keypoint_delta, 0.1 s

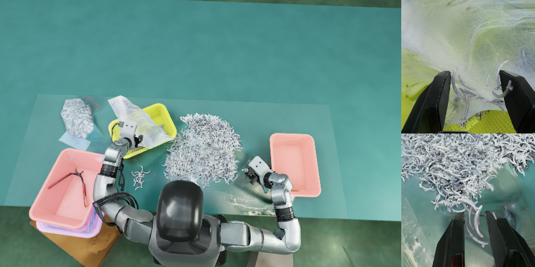R 204 1003 231, -51 75 42, 70 7 71, 19. L -265 1037 399, 16 76 63, 96 2 -27, 46. Camera 1113, 1 93 37, 100 -1 0

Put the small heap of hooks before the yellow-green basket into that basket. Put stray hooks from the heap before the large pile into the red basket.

R566490495534503541536500520 L493524516484516484495515478
